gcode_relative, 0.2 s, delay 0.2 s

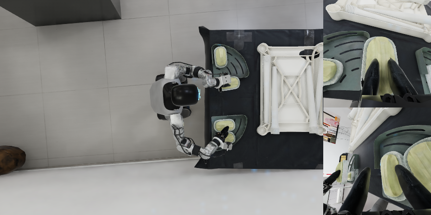R 308 -241 87, 69 52 -49, -2 -67 -74, 47. L 339 54 126, 78 -6 -62, 6 -98 17, 13. Camera -5 -26 1987, -4 -2 -100, 99 -9 -4

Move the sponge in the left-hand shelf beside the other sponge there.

T1 G91 G1 X-15.6 Y0.8 Z10.4 A-6.8 B-1.3 C-4.1 S78.0
T2 G91 G1 X25.3 Y27.3 Z-14.3 A3.3 B0.5 C0.1 S0.0
